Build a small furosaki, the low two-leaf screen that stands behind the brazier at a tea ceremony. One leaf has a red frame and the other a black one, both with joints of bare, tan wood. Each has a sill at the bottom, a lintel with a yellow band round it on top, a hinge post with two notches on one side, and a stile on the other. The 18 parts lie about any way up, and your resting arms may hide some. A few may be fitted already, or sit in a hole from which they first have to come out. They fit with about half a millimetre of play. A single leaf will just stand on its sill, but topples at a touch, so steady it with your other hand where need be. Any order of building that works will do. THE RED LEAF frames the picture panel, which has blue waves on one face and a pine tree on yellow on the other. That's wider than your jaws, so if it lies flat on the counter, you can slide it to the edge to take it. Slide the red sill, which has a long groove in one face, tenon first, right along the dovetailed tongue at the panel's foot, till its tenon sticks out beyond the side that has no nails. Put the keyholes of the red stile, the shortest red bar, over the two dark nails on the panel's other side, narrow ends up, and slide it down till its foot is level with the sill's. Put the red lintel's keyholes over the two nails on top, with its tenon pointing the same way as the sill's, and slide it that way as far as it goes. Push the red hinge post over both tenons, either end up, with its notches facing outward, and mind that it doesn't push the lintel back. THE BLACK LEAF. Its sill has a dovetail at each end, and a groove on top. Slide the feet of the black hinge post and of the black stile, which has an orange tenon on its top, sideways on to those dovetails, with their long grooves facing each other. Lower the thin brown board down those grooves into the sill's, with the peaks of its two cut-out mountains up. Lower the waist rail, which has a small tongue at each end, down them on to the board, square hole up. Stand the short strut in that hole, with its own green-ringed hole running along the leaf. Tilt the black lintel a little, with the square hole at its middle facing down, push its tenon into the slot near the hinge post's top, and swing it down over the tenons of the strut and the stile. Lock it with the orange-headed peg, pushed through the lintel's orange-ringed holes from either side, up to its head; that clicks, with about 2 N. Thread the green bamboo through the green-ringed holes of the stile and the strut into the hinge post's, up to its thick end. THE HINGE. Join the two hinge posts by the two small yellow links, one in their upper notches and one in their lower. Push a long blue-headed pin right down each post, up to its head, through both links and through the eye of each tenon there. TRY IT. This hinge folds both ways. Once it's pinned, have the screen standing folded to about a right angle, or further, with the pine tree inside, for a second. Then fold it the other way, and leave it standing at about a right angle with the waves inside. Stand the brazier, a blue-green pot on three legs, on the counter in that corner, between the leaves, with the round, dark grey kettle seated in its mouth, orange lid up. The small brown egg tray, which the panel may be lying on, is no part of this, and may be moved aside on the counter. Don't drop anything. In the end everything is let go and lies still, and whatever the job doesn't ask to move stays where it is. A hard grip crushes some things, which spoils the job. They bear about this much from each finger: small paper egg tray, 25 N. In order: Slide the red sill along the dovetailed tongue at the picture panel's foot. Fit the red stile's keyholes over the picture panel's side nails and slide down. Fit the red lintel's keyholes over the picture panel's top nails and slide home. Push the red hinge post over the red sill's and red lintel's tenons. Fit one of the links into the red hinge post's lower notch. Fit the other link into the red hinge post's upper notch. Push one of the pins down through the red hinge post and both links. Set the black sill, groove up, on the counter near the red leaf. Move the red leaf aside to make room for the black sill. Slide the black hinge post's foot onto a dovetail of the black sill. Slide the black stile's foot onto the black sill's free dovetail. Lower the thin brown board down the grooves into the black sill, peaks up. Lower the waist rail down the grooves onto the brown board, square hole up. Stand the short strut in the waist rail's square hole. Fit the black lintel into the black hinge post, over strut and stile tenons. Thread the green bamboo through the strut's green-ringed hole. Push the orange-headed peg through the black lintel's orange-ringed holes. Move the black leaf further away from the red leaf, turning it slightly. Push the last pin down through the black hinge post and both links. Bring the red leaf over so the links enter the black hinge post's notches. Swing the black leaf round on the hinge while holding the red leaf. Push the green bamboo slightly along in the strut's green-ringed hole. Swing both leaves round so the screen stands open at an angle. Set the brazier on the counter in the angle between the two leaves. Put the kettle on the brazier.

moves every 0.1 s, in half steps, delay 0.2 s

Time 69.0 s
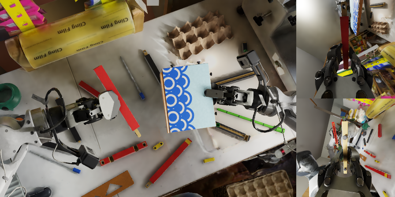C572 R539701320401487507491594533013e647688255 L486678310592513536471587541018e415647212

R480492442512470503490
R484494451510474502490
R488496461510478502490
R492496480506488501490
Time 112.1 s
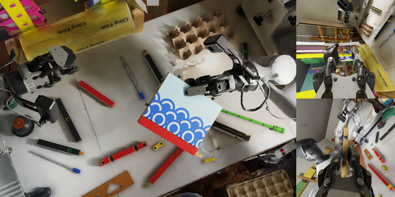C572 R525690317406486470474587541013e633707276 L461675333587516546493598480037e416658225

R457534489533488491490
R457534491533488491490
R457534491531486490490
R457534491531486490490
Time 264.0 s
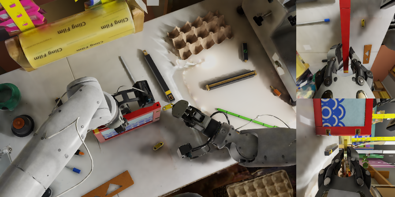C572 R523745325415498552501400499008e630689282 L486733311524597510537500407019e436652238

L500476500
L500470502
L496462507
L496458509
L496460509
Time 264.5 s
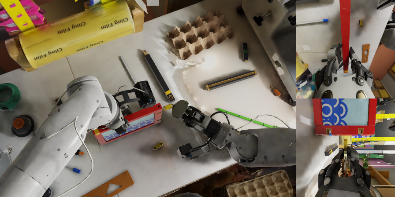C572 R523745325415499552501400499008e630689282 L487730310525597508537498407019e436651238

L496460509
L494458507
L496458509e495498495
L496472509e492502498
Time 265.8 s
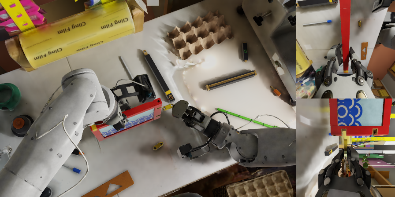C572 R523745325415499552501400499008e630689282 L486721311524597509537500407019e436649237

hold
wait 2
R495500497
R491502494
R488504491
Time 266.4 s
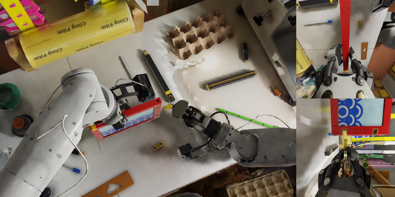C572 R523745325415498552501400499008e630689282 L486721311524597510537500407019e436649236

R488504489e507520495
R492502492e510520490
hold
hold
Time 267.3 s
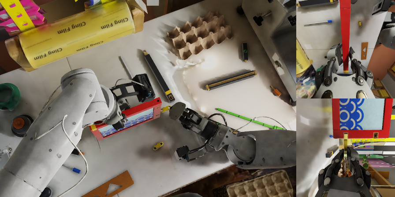C572 R521746324415499552501400499008e630692282 L486720311524597510537500407019e436649236

R487498495498500502492e500512500
R493498496e505512495
R498500500
hold
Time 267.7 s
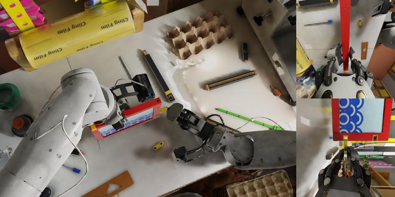C572 R519746323415499552502400500008e629692282 L486720311524597510537500407019e436649236

hold
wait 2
R494500499500498500492
R490500498
R486500497502496500492
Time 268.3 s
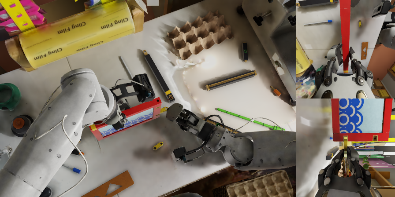C572 R518746323415499552502400500008e629693282 L486720311524597510537500407019e436649236

R492500498
Re505508495
Re508508492
hold
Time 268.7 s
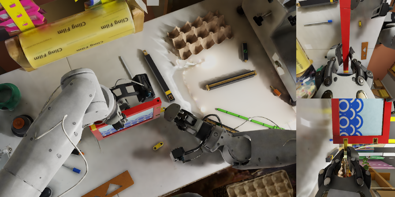C572 R517746323414498551502400500008e628693284 L486720311524597510537500407019e436649236

hold
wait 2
R500500500500500500514
R500500500500500500510
R500500500500500500507
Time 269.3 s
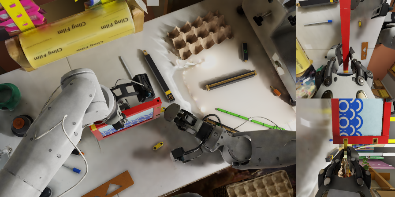C572 R517746323414498551502400500009e629694283 L486720311524597510537500407019e436649236

hold
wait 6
R514500491
R526500485
R530500486
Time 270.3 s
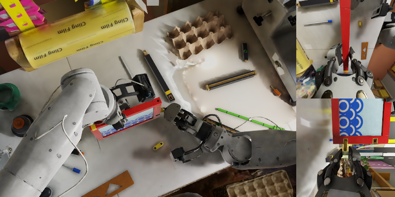C572 R517746322414498551502400500018e629694282 L486720311524597510537500407019e436649236

R518500494
R513500495
R512498492
R514500493e520510474
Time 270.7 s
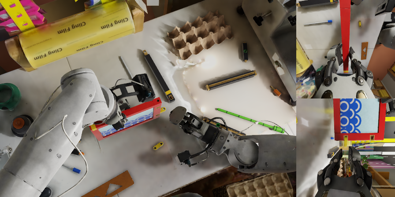C572 R521746320414498551502400500018e634695277 L486720311524597510537500407019e436649236

R513498495e520512474
R513500495
R512500492
R511500494
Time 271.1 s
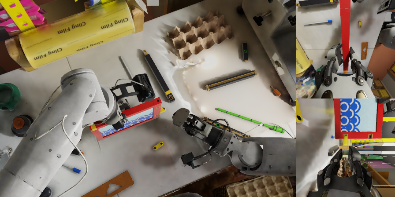C572 R524746319414498551502400499018e637696273 L486720311524597510537500407019e436649236

R507500497
hold
hold
hold
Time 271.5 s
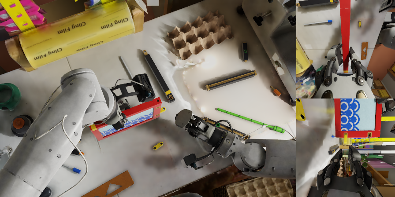C572 R525746318414498551502400500018e639697271 L486720311524597510537500407019e436649236

hold
L500508500
L500514500
L500516500
L498516500
L498514500
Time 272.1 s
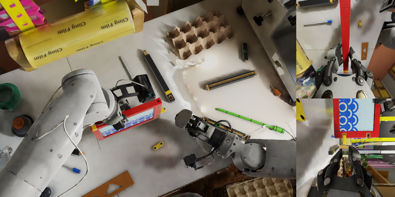C572 R525746318414498551502400500018e639697271 L486722311524597510537500407019e435649237

L498514500
L498510502
L498510502
L498510500e491514504
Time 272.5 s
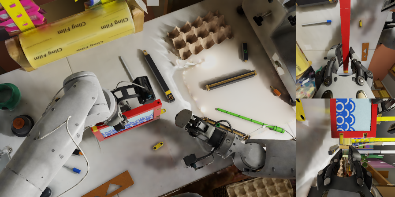C572 R525746318414498551502400500018e639697271 L486724311524597510537500407019e435650237

L498510500e491516504
L500510500
L502510500
L502510500
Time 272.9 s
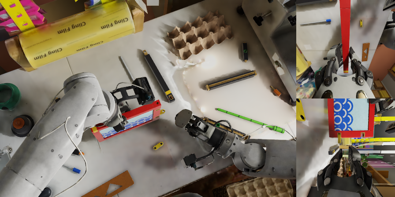C572 R525746318414498551502400500018e639697271 L486726311524597510537500407019e434652238

L500508500
L498510500
L498510502
L498510502
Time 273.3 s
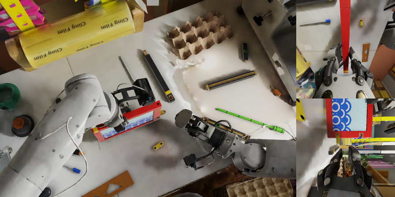C572 R525746318414498551502400500018e639697271 L486728311524597510537500407019e434653238

L500506500
hold
hold
hold
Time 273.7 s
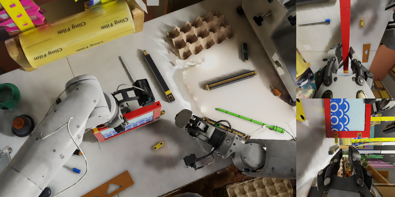C572 R525746318414498551502400500018e639697271 L486729311524597510537500407019e433653238

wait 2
L498504500
L498508500
L498510500
L500510500
L500510500
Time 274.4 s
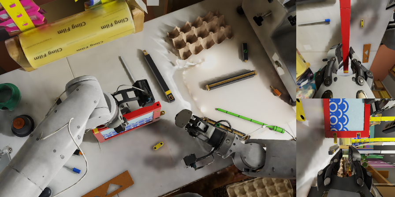C572 R525746318414498551502400500018e639697271 L486730311524597510537500407019e433654238

L500510498
L500508498
hold
hold
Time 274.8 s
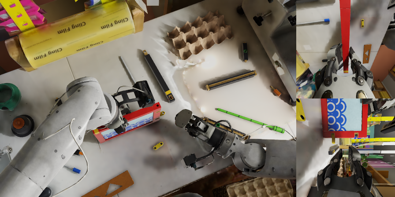C572 R525746318414498551502400500018e639697271 L486732311524597510537500407019e433654239

hold
hold
R497506495486500491517
R496510489471500483517
R494498489469500485511
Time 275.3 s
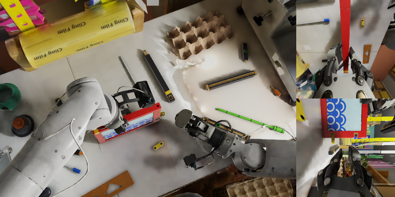C572 R525747317414501551500400502020e639697270 L486732311524597510537500407019e433654239

R495494493471500483500
R493492492471498483500
R493492492471498483500
R492494492473498484500
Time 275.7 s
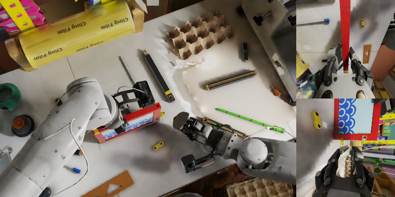C572 R524750314416527547485405527034e644699262 L486732311524597510537500407019e433654239

R492496492473498484500
R492500492471498481500
R490498492471498481500
R490498492471496481500
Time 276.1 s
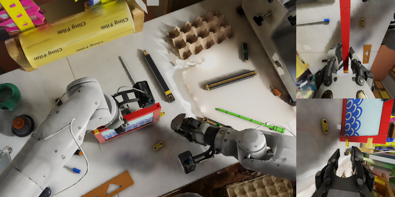C572 R523752312420548537472417548034e643698262 L486732311524597510537500407019e433654239

R491500494472496479500
R491502496474498480500
R491502494472498479500
R492504492472496479500
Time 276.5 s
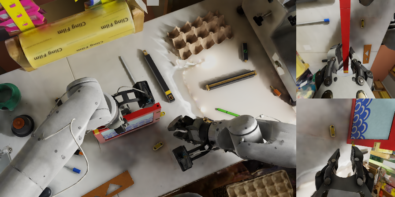C572 R522753309428566522460436565034e639692270 L486732311524597510537500407019e433654239

R491502494472496479500
R491506494470498479500
R491506496472498479500
R491506494475498482500
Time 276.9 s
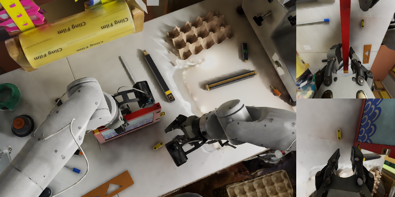C572 R521755306439579503451460577034e631683280 L486732311524597510537500407019e433654239

R493504494477498483500
R495504497481498486500
R495506497480498487500
R493508492477498485500
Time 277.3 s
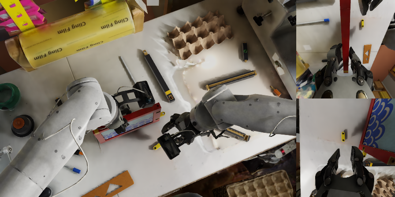C572 R520756304450585486446482582034e621676287 L486732311524597510537500407019e433654239

R495510495481498486500e446466521
R496506499492498492500e467476509
hold
hold
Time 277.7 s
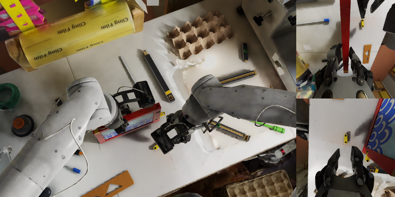C572 R519757302458587473444498583034e612672291 L486732311524597510537500407019e433654239

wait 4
R495514497
R489526494
R488528489500500502500
R488522491
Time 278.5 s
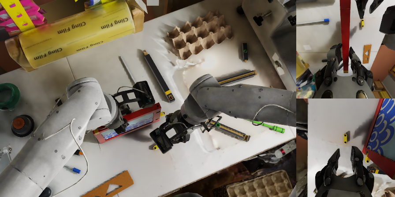C572 R518759302459587473444499583034e610671292 L486732311524597510537500407019e433654239

R492512492
R493510492e489492504
R493510494e487490503
R495512495
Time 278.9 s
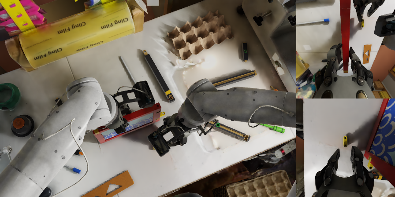C572 R516763301458587473445499583034e608673293 L486732311524597510537500407019e433654239

R493512494
R493514492
R495512495
R497506497500500500466
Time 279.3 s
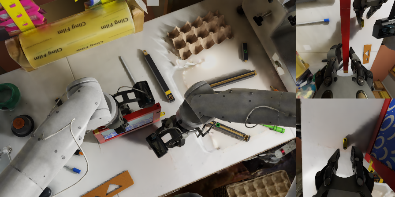C572 R515765300458587474444498583034e606672294 L486732311524597510537500407019e433654239

R498502498500500500466
R498500498500500500478
R498500500500500500489
R498500500500500500489
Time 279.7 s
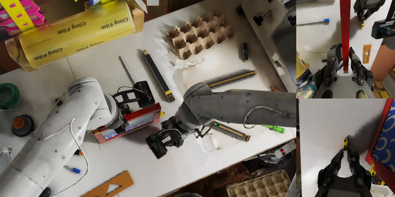C572 R515766300458587474444498583011e606672294 L486732311524597510537500407019e433654239

R500500500500500500489
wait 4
L500500500500500500514
L500500500500500500514
L500500500500500500511
hold
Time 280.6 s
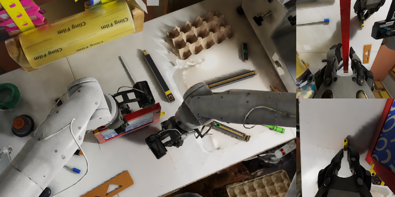C572 R515766300458587473444499583011e606672295 L486732311524597510537500407025e433654239

hold
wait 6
L496488499
L494476499
L492468498
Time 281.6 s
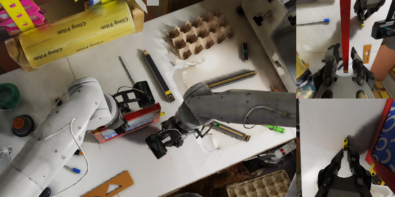C572 R515766300458587473444499583011e606672294 L486732311524597510537500407031e433654239

L496474501
L496474501502500500508
L494470499500500500508
L492466498500500500505
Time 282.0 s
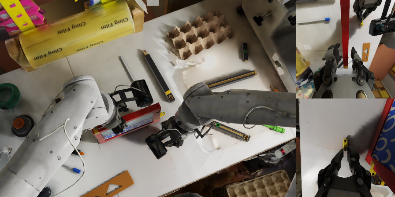C572 R515766300458587473444499583011e606672294 L485728310524597509537500407033e433653237

L494476501
L498486502
L500494502
L502494502
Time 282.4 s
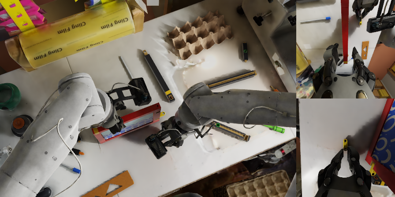C572 R515766300458587473444499583011e606672294 L483724310524597509537500407039e432651236

L502496500
L502496500
hold
hold
L492500500503500497500e488500491
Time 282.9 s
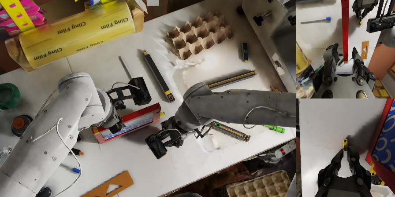C572 R515766300458587473444499583011e606672294 L483723310524597509537500407039e432651236

L470502497507498485500e461502473
L447504490511498476500e432508448
L435508480512498472500e420514435
L449506470510500472500e430516436
L467506472504500480500e455512453
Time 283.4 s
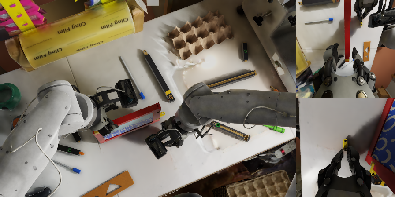C572 R515766300458587473444499583011e606672294 L477723309536592516537501407039e424652230

L487504485502498492500e480504479
L497502495
hold
hold
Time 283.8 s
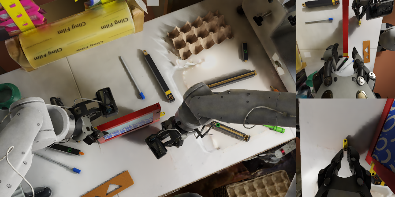C572 R515766300458587473444499583011e606672294 L472724305546587519538501407039e415654222

hold
R500468500
R500436500
R497404503502504502490
R497390503502506502490
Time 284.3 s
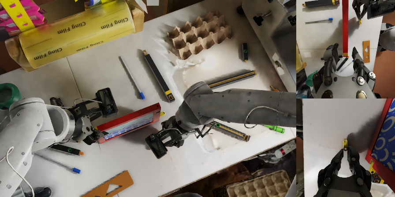C572 R515762300458587473445500583011e606670293 L472724305546587519538501407039e415654221

R499384506504506501490e509430457
R499384506504508501490e506426452
R502384509504508499490
R503384513504508499490
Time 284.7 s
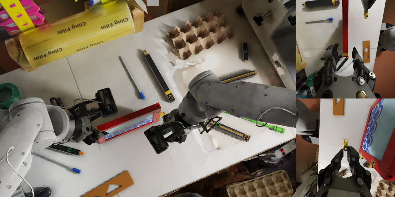C572 R514741300456586474449500586011e609660287 L472724305546587519538501407039e415654221

R510406537504508501490
R517430555504508501490
R522464566502508498490
R522482568502506498490
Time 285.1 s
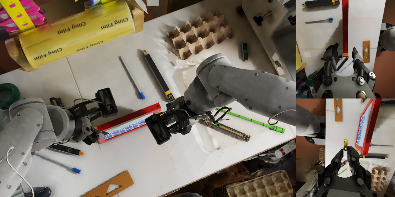C572 R516720303455586477453499588011e610650279 L472724305546587519538501407039e415654221

R522500568500508500490e528584549
R516506565497508505490
R514526556497508505490
R514542550497506503490
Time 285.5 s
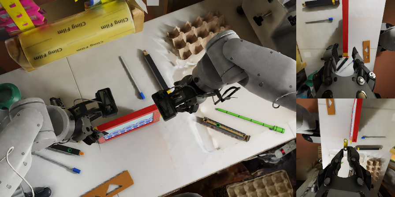C572 R521717317456588481457498590011e612658284 L472724305546587519538501407039e415654221

R510554529496506499490e507562522
R502552511496506501490
R500544500
R500524498
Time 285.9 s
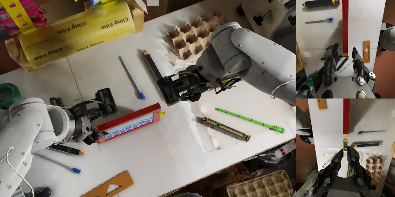C572 R523725326454587482462498592011e614671290 L472724305546587519538501407039e415654221

R498520498
R497520497500502502490
R499524496
R500518498
